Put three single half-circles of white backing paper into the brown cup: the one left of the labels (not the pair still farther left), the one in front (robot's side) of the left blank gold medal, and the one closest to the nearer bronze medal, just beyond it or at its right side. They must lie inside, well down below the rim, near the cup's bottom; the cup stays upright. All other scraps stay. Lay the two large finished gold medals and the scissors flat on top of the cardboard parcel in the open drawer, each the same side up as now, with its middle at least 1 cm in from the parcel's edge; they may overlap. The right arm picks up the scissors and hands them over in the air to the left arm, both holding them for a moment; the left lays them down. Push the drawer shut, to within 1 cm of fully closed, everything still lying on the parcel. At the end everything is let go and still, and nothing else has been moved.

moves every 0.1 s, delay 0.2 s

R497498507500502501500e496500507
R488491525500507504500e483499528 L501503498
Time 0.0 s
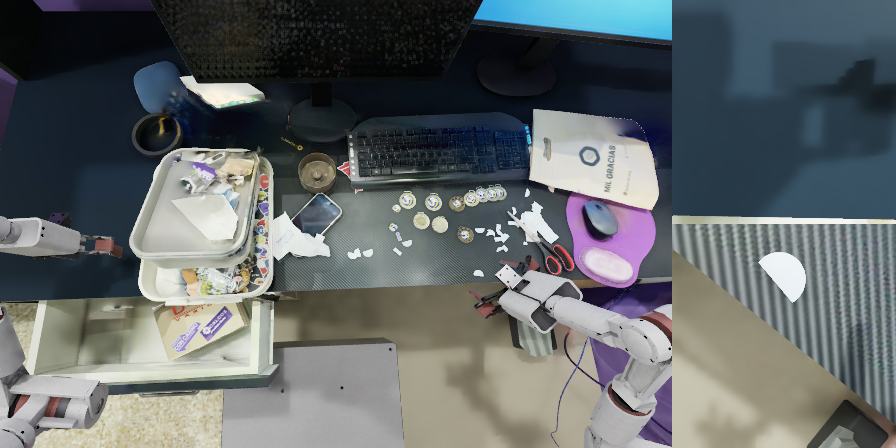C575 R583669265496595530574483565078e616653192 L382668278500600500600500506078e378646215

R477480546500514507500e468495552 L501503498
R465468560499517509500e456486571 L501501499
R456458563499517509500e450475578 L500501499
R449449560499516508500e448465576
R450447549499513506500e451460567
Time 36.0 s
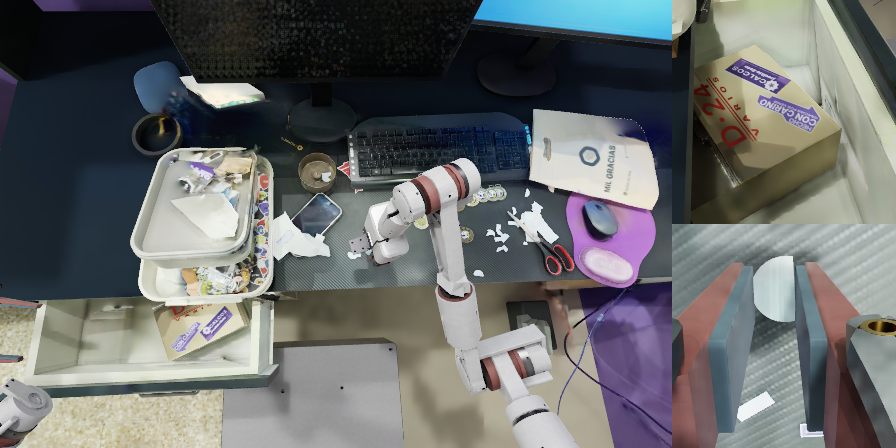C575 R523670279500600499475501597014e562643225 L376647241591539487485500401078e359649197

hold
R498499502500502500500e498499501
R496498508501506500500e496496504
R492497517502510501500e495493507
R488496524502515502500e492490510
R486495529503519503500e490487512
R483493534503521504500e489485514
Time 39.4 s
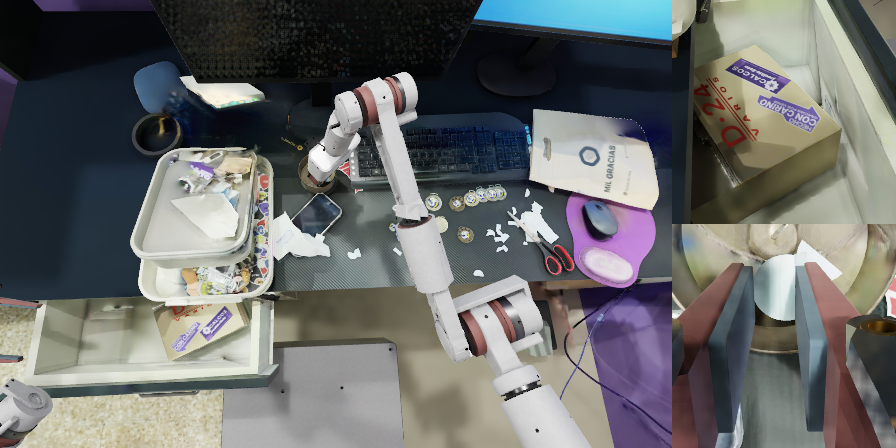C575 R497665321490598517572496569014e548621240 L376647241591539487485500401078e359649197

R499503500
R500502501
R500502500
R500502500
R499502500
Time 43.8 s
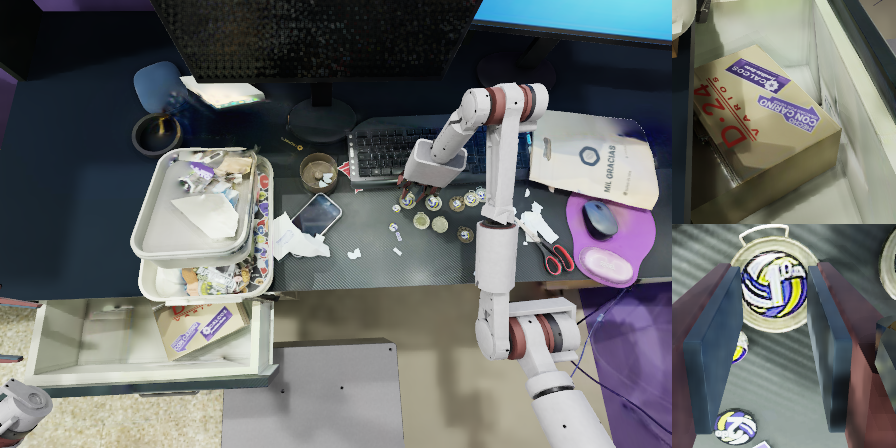C575 R546670311500600499597500475022e567631238 L376647241591539487485500401078e359649197

R500503500500500500526
R500505500500500500526
R500506500500500500518
R500506500
R500505499
R499504499
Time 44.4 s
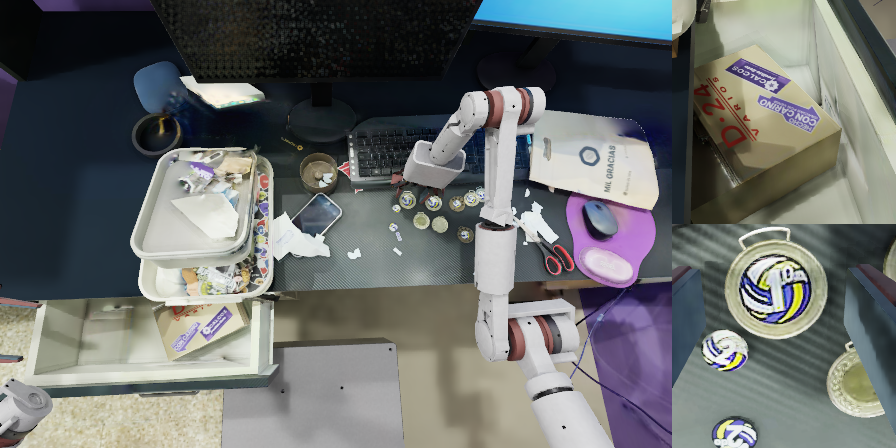C575 R546672311500600500597500475047e567632237 L376647241591539487485500401078e359649197

R500504500
R500503500
R500503500
R500503500
R500503499
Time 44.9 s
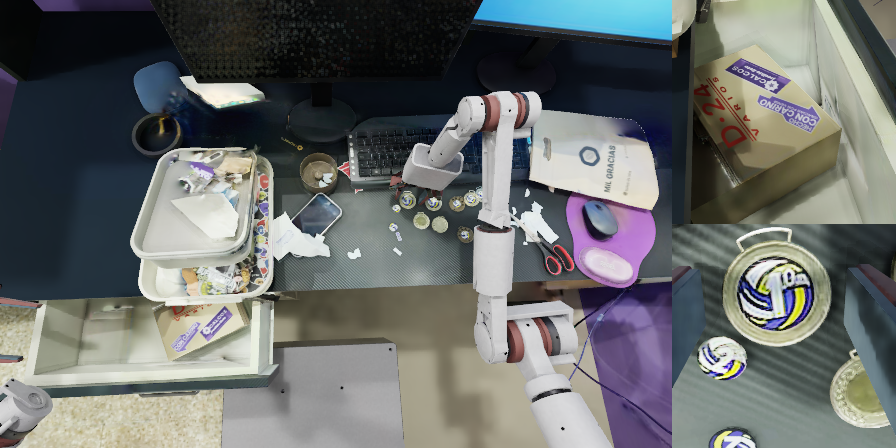C575 R546674311500600500597500475047e567633237 L376647241591539487485500401078e359649197

R500503500
R500502500
R500502500
R499502500
R500503500
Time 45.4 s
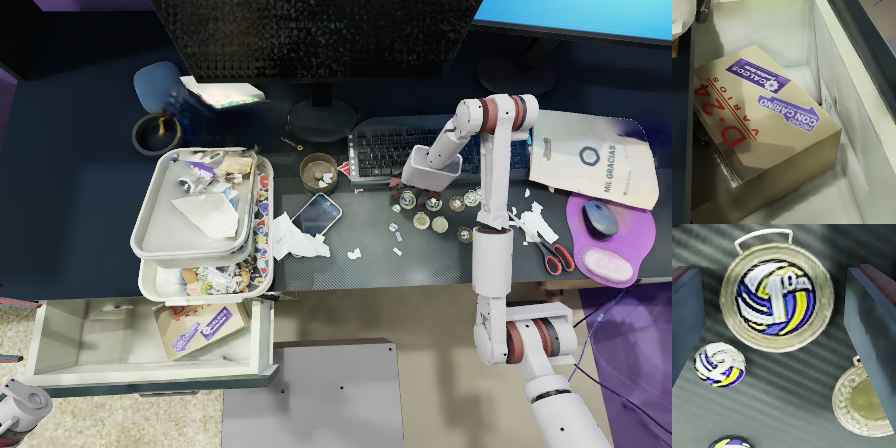C575 R546675311500600500597500475047e567633236 L376647241591539487485500401078e359649197

R500503500
R500502499
R500502499
R500502500e495501498
Re495500498
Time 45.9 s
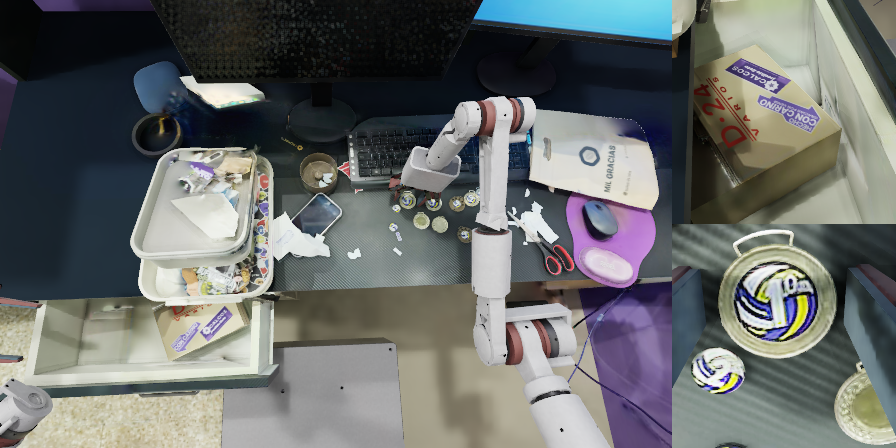C575 R546676311500600500597500475047e567633236 L376647241591539487485500401078e359649197

hold
hold
hold
R500501500500500500485
R500501500500500500485
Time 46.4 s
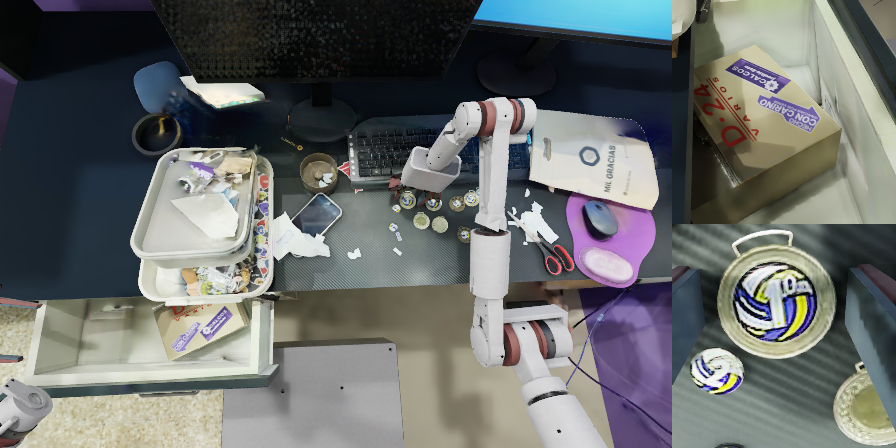C575 R546676311500600500597500475047e566634235 L376647241591539487485500401078e359649197

R499500500500500500488
R498500499500499499495
R499500499500499500495
R500500500500500500495
R500500500500500500505
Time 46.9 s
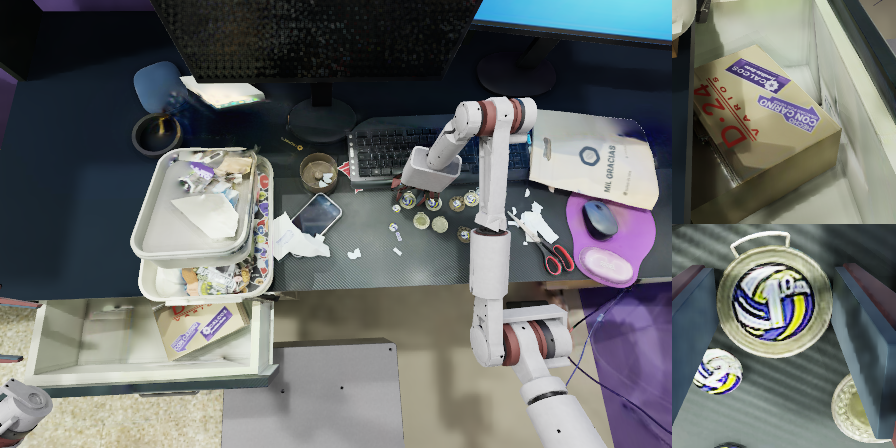C575 R547676311500600500597500475038e566633236 L376647241591539487485500401078e359649197

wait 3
R500494500500500500509
R500488500
R500486500
R500486501
R500486501
R500486501
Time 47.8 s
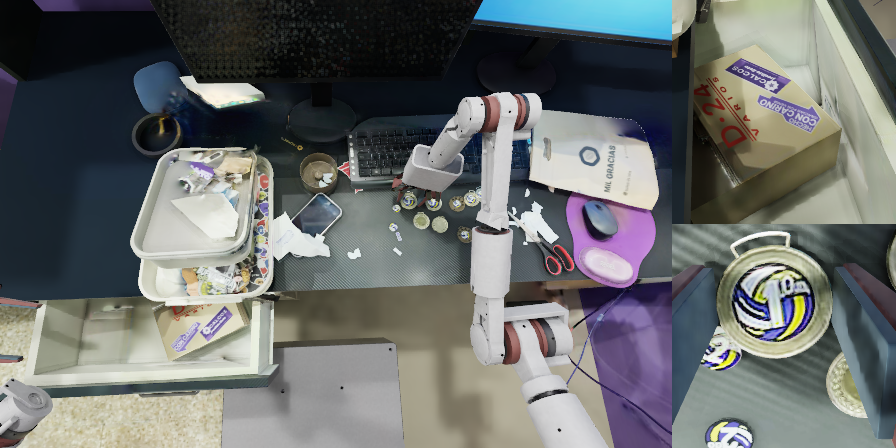C575 R546672310500600499597500475039e566632237 L376647241591539487485500401078e359649197

R500492501
R500497501
hold
hold
R495499498501498500500e499501499
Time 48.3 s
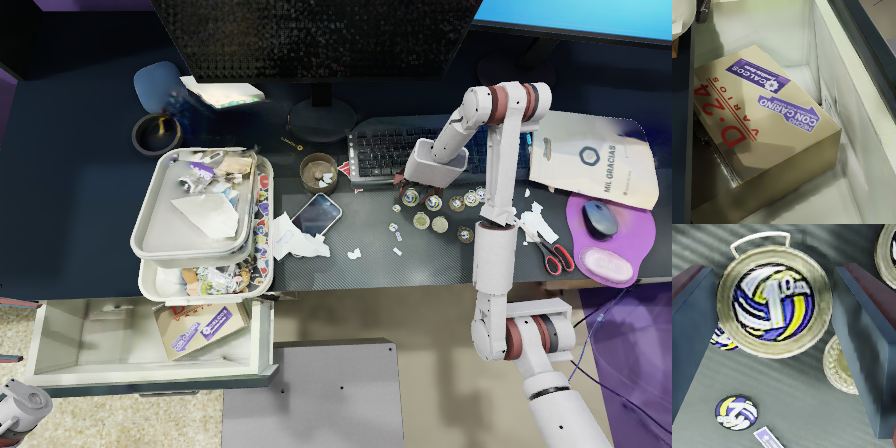C575 R546668310500600499597500475039e565631237 L376647241591539487485500401078e359649197

R480498493503493499500e495505495
R459496484506486498500e491510489
R439495472508480498500e487514484
R423496457508474499500e484517480
R413497438508468499500e483518477
R409499420508464499500e483519474
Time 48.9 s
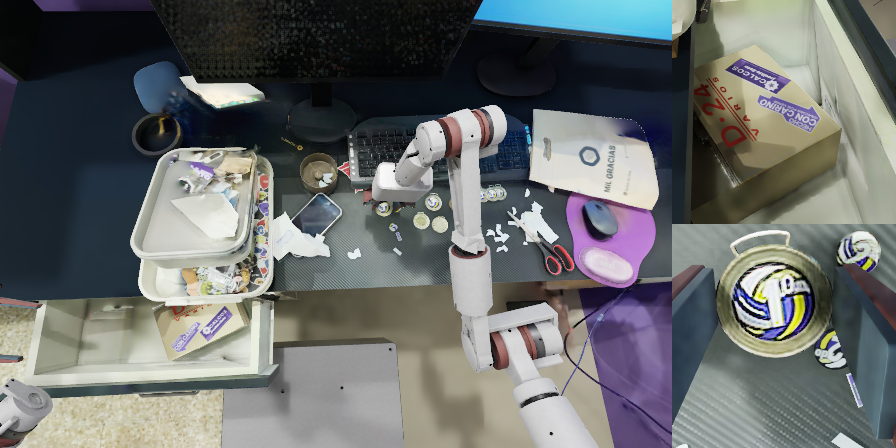C575 R517665294499599512599500511039e560637230 L376647241591539487485500401078e359649197

R413502404507462500500e483518473
R425504394505462501500e485517473
R442504393503464501500e487514475
R458504403502469501500e489511479
R475504426501477500500e492508484
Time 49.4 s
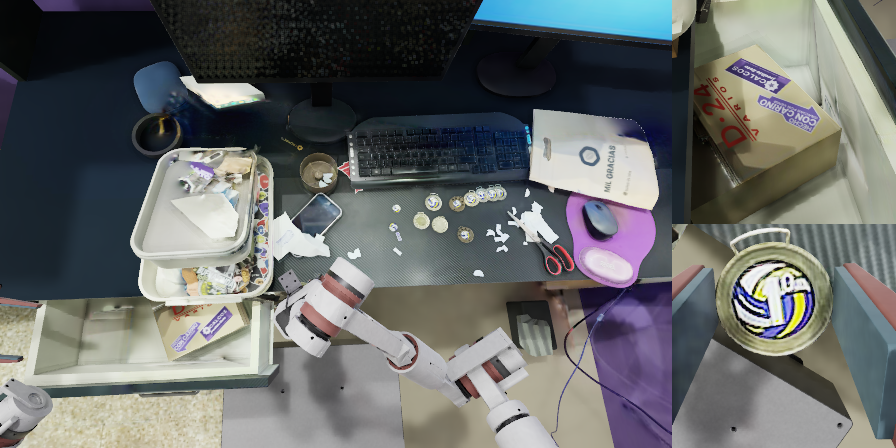C575 R481666247488598518575497567039e553645219 L376647241591539487485500401078e359649197

R487502454501486500500e495504491
R495500482500495501500e499502496
R500500497
hold
hold
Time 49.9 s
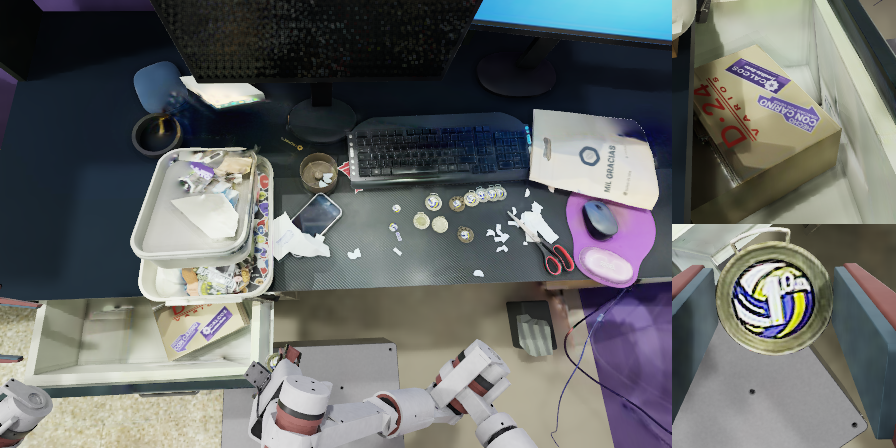C575 R474667225483597515557497582039e551648213 L376647241591539487485500401078e359649197

hold
R495502501e499501498
R484505503500500504500e498504493
R471510505500500508500e499508485
R462514508500500511500e498511479
R455518511500500513500e497512473
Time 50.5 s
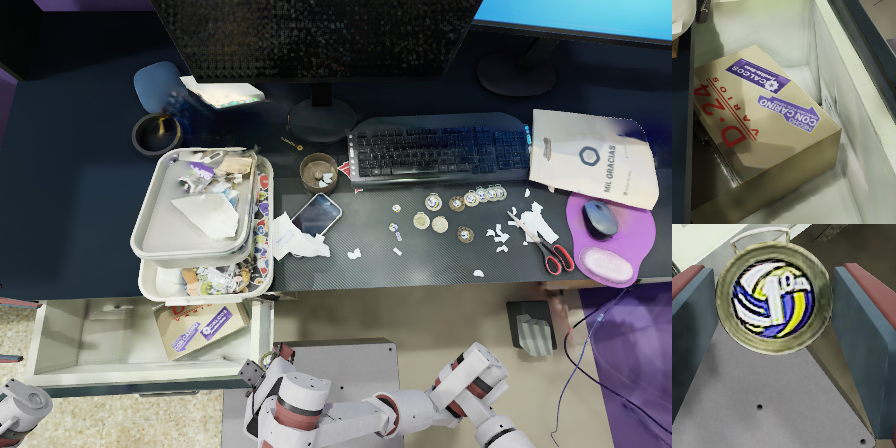C575 R465669227474595516557502582039e550650208 L376647241591539487485500401078e359649197

R453521514501501513500e496513469
R455522515502502513500e495512467
R458523515503502512500e496511466
R464523515504502510500e496509467
R471522513504501509500e496507469
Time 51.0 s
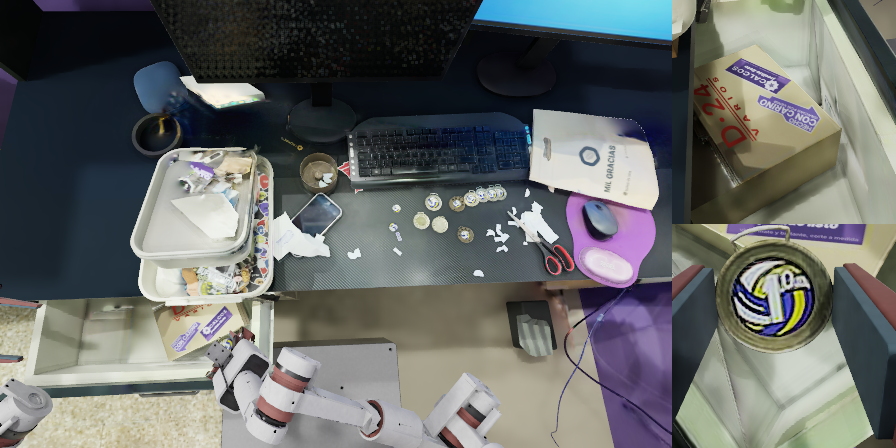C575 R442679235454586520557511582039e549655195 L376647241591539487485500401078e359649197

R478520510504501507500e497506473
R485516506503502505500e498504479
R491509502502501503500e499502488
R498504500e499501496
hold
